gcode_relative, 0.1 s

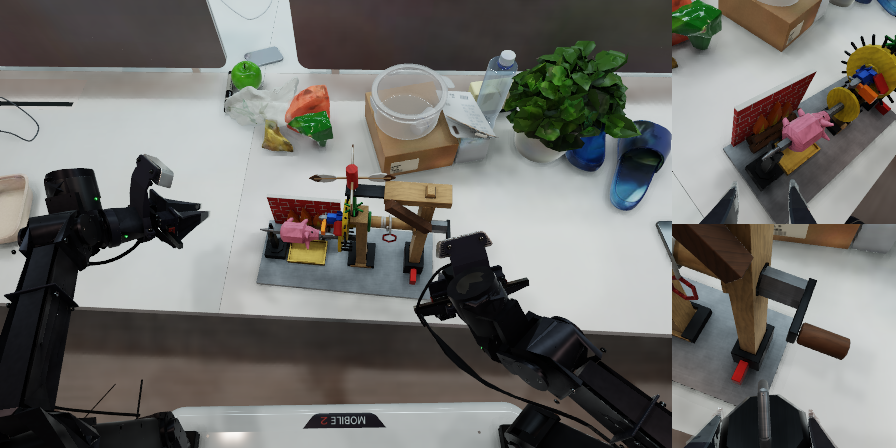R 244 -184 196, 75 9 -66, 20 -98 9, 39. L 352 236 244, 49 -71 -51, -70 -66 26, 25. Camera -20 -14 863, 48 3 -88, -2 -100 -4

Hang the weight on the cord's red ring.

T1 G91 G1 X-1.8 Y13.1 Z-6.6 A0.2 B-3.0 C-2.4 S0.0
T2 G91 G1 X0.0 Y0.0 Z0.0 A0.0 B0.0 C0.0 S26.1
